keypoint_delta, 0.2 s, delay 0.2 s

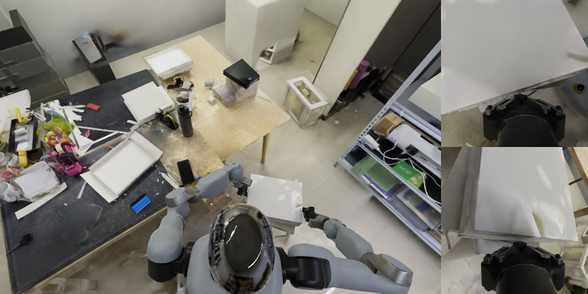R 490 1395 462, -25 73 64, 16 -62 77, 0. L 163 1391 536, 32 94 -11, -48 6 -88, 0. Camera 1283, 0 84 55, 100 0 0

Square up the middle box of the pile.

R483497503489495502489495502 L519491493509497497509497497
